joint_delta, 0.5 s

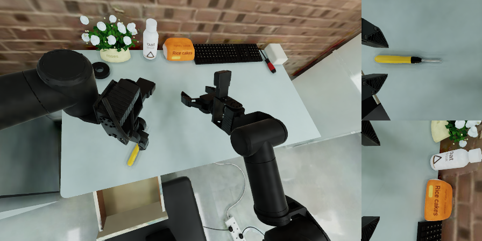R joints 13 -8 0 -126 -7 54 5, 475 -217 96, 79 14 -59, 16 -99 -2, 108. L joints -63 33 -85 -101 149 55 78, 289 48 96, -11 -5 -99, -53 -84 10, 47. Camera 162 41 622, 32 -29 -90, -23 -95 23

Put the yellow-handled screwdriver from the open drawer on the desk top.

done
